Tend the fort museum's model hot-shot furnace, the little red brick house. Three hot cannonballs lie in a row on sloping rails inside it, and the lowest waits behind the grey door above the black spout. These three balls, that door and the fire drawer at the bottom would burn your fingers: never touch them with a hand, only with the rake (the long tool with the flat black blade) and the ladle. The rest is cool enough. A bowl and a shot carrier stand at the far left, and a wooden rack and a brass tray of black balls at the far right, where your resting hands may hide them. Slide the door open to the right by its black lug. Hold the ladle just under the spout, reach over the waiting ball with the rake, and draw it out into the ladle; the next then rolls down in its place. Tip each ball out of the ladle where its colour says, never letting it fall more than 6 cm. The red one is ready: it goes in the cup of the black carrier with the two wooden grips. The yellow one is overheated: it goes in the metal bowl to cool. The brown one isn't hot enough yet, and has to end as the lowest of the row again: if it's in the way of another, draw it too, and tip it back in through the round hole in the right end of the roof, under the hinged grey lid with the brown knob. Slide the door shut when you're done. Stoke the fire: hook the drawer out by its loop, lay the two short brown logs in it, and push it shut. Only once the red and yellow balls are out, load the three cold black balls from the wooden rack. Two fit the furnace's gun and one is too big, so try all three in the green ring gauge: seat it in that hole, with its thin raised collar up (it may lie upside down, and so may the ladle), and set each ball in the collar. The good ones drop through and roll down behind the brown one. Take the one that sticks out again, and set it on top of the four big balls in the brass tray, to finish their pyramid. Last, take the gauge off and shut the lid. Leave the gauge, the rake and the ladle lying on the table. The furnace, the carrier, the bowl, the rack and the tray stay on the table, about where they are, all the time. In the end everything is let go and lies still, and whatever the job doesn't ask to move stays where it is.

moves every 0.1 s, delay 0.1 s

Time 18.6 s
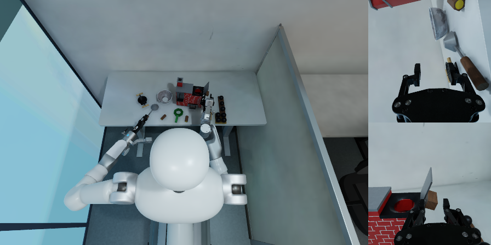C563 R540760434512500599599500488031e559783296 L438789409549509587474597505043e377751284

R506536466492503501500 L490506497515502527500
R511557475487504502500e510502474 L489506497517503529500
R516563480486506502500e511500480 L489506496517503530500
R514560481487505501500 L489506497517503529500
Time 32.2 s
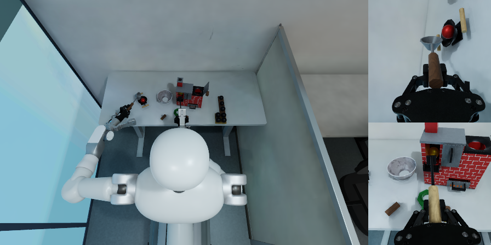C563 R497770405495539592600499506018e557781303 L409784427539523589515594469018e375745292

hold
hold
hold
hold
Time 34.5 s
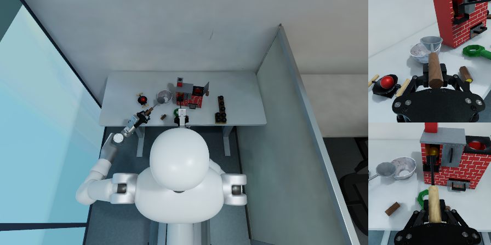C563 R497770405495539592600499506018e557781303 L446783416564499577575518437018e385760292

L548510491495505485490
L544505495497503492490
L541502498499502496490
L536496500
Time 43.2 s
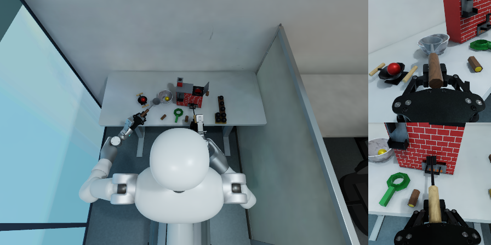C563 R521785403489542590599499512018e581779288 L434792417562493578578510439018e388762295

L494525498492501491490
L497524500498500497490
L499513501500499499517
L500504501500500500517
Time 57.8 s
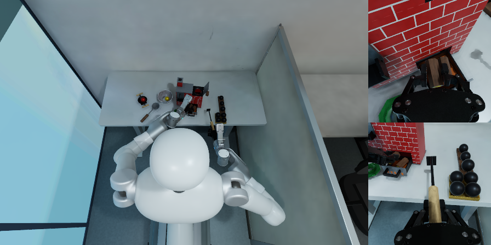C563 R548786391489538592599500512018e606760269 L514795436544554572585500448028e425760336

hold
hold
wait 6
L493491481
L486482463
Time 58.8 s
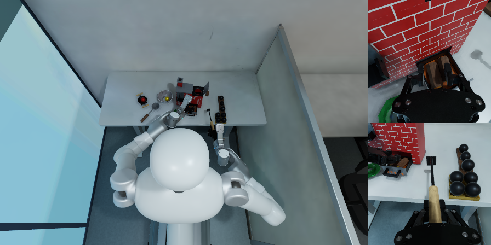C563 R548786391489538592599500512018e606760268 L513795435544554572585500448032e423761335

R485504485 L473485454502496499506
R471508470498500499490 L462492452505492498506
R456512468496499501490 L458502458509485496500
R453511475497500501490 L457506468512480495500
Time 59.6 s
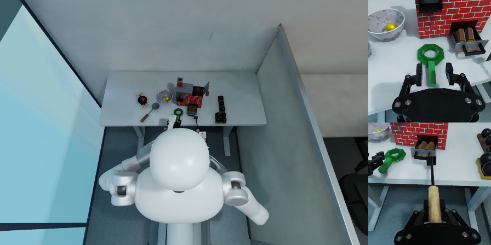C563 R524792379493542591600498508018e589774268 L488791409520535592598500479037e407773308

R479504500 Le502503496
R492501500
hold
hold
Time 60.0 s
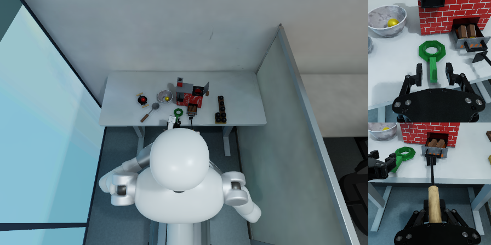C563 R517794379493542590600499508018e582778270 L487792409519534592598500480037e407774306

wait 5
R500500508499501501490 L501515509
R501500516 L503530518
R503499525 L502534516
R504499529 L502529510
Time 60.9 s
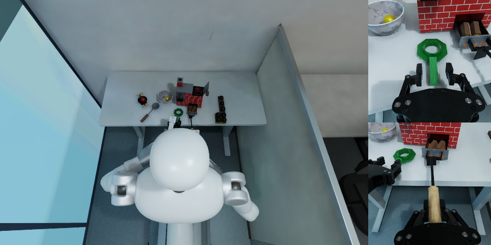C563 R516794384493543590600500507018e580779274 L488800413519534592598500480037e409775307

R505499530 L501516505500499500462
R505498529 L500506502500499500462
R504498522 L500500501500500500474
R504499515 L499501500500500500487
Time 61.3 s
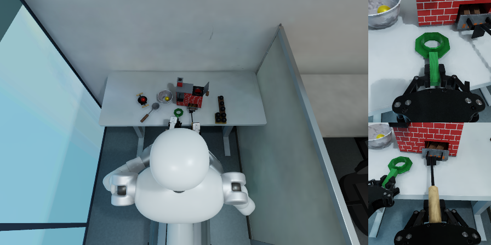C563 R518794394493543590600500507018e578780280 L489804414519534592598500480014e411775308

R503500510 L499501500500500500487
R502500509 L499501500500500500487
R502500506
R502500503
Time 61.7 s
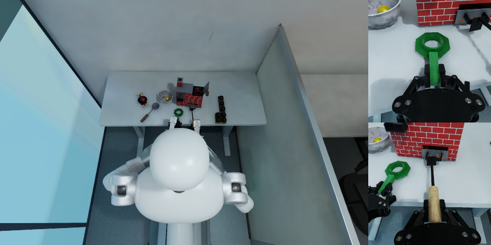C563 R518794398494543590600500507018e577781282 L489804415519534592598500480014e411775308

hold
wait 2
R518501497504503500490 L500479495500503500490
R535502493508506500490 L500457491500506500490
R553508502511510499490 L505441492502515500490
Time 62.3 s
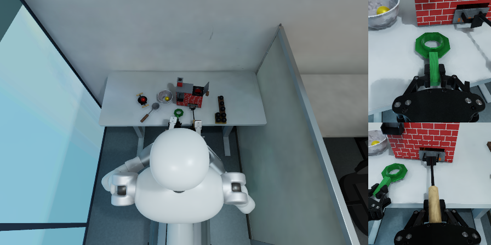C563 R522793397496539592600500504018e579780281 L489800413521536591597500477014e408773308

R557515512513511500490 L510440493502524500490
R542515534509507499490 L516441501502521500490
R523511552503503499490 L523440508502516500490
R511500555 L535443513502511499490
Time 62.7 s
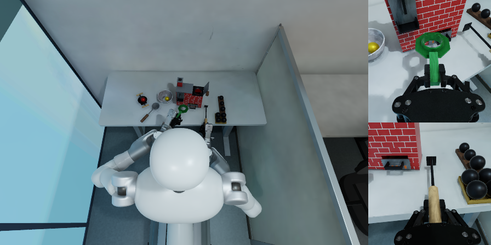C563 R541799409507525596600500493018e584777280 L496776411548536580586499448014e401765315

R506501546 L539445518502506499490
R502511525 L538460523501501499490
R501517511 L532470529502497499490e544502530
R500514502500500500517 L527485532501494500490e546503524
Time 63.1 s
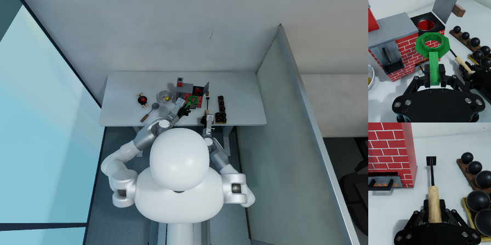C563 R543802421508524597600500492018e581779290 L510761420550535579584500446014e412763328

R498505500500500500517 L525491535501491499490
R498500499500500500515 L521495532500492499490
R498501499 L520495528500493499490
R499501499 L511495516501496500490
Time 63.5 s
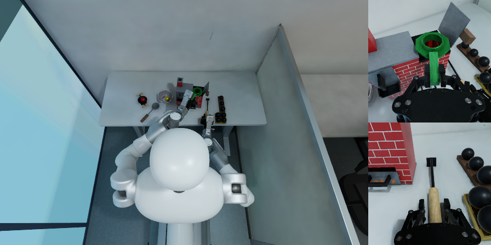C563 R543803421508524597600500492033e580779290 L517760432542535584590500456014e426763334

L507496504
L502498500
L501497500
L502497500
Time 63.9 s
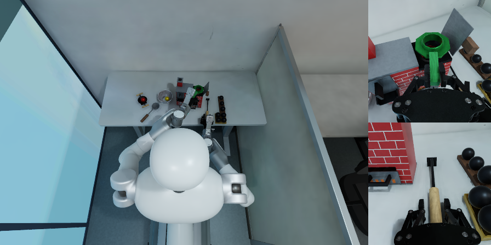C563 R543803421508524597600500492034e580779290 L519759434540534585591500458014e430762336

L502497500
L501498500
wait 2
R501479498 L500508505
R502458496 L499517510500499499490
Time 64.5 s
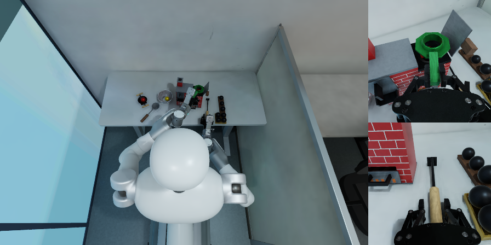C563 R543801420508526596600500492034e582778291 L519759435540533585590500457014e430762336

R525459505491498500524 L497521507
R546475513481496501524 L498519502
R561478521479496500516 L499511500499500501514
R560482523478495500500 L498506500499500501512
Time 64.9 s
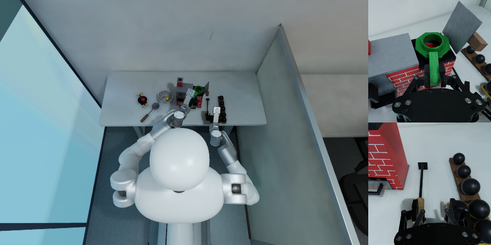C563 R553793422502545589600500497055e588774294 L519765437540533586591499458014e430763335

R552486520482497499500 L498502500500500500510
R542487517487499499500 L498502500
R521494510493499500500 L499502500
R510494506 L500502499
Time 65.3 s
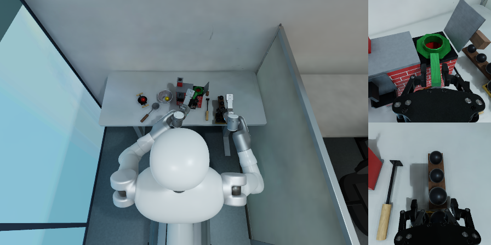C563 R572789429498566575600500503057e595767306 L519765437539533586591499458024e430763335

R501499501
hold
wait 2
R501499497510501500500 L492495485500500500510
R501499493520501501500 L484490471501501500510
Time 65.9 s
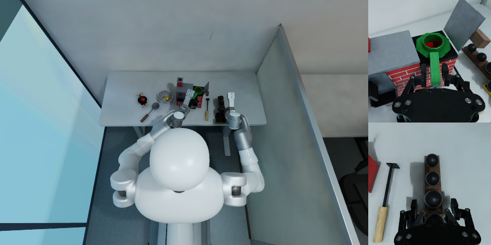C563 R572788429498563577600500502057e596766306 L518765436540534585591499458025e428763334

R499521499513500500500 L466499473505504498507
R499537511504499500500 L452510480508506496500
R498532517 L443519486508506497500
R499522516 L447518487508507496500
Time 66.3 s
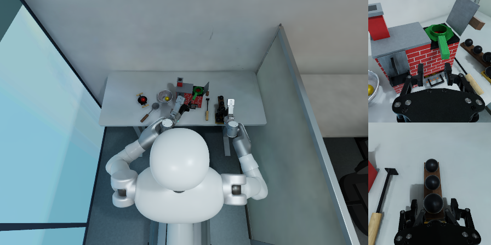C563 R572796431498550586600500502057e598767299 L505765426547524585587499451033e411765325

R498509510501500500465 L456515491507505497500
R499503504501500500465 L466513493505503499500
R499500501500500500475 L484506496
R499500500500500500484 L493503499
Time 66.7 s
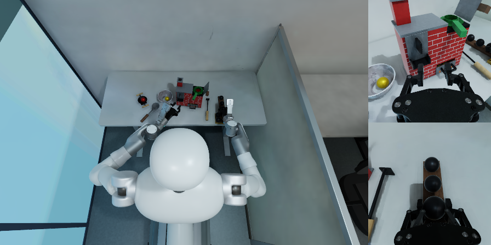C563 R572799435498550587600500502038e596768301 L490770422554514583584500445033e396762314

R499500500500500500484
R500500500500500500484
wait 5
R497481499
R495462498
R481449492504500500490
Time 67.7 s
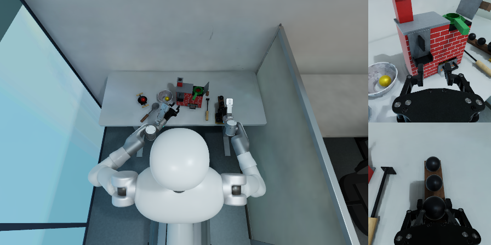C563 R570794434498551586600500502038e595768301 L489770422554514583584500445033e395762313

R468450484507501500490
R455456478506499501490
R455458478506499501490
R453458485506501501490
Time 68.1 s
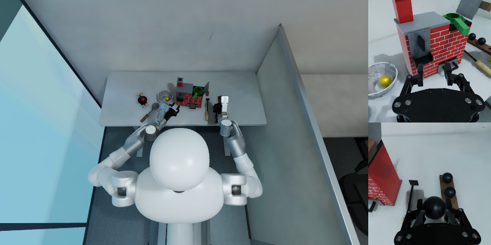C563 R556775427499544590600499501038e589772302 L489770422554514583584500445033e395762313

R448461491504501501490
R444462502503502501490
R444464510502504501490
R449470520499506501490
